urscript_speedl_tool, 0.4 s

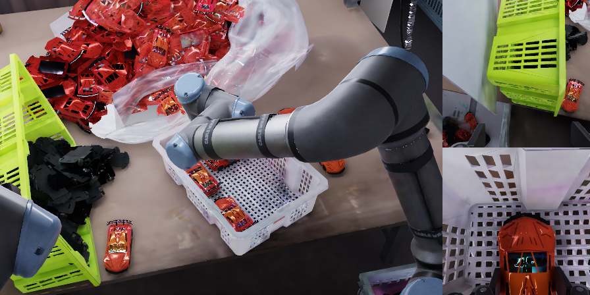R 13 1066 974, 28 94 19, 57 -1 -82, 58. L -384 670 475, -21 87 44, 90 0 43, 87. Camera 1095, 0 73 68, 100 0 0

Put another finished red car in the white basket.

speedl(in_tool([0.001, -0.001, 0.001, 0.00, 0.00, 0.00]), a=5) # right
rq_move(29) # right
speedl(in_tool([0.000, 0.000, 0.000, 0.00, 0.00, 0.00]), a=5) # left
rq_move(1) # left
